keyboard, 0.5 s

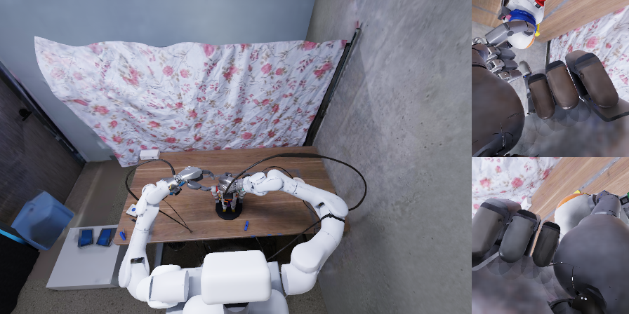R -35 960 640, -2 57 82, 100 0 2, 67, tips -53 -118 238, -56 -200 244, -20 -140 138, -1 -142 133, 16 -149 128. L -125 899 582, 58 81 -1, 21 -14 97, 46, tips -89 135 214, -89 194 219, -43 152 124, -25 150 119, -8 162 111. Camera 1284, 1 76 65, 100 -1 0

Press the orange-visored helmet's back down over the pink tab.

R> r12 k4 x42
